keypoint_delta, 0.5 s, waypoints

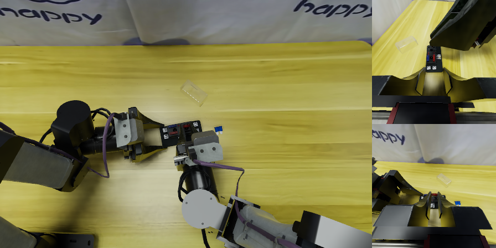R -4 559 124, -20 9 98, 98 8 19, 18. L -66 612 115, 96 24 16, 17 0 -99, 50. Camera 629, -1 97 23, 100 1 0

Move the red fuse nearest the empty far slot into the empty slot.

R498510512517484504490481498 L498500499498504524499504493
